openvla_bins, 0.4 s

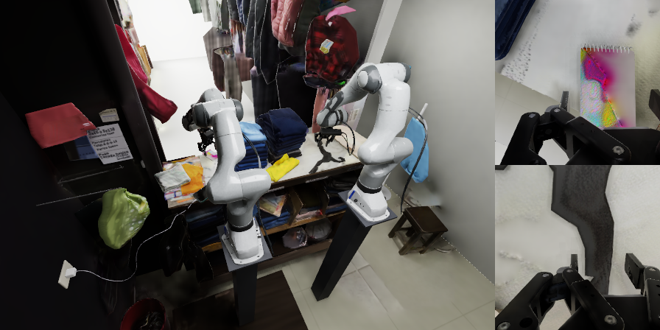R 522 -139 1622, 0 75 66, -100 -2 2, 54. L -244 -82 1562, 18 85 49, -71 46 -53, 87. Camera 999, 0 -75 -66

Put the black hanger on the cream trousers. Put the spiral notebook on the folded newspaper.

128 134 133 128 128 128 156 128 134 132 128 128 127 254
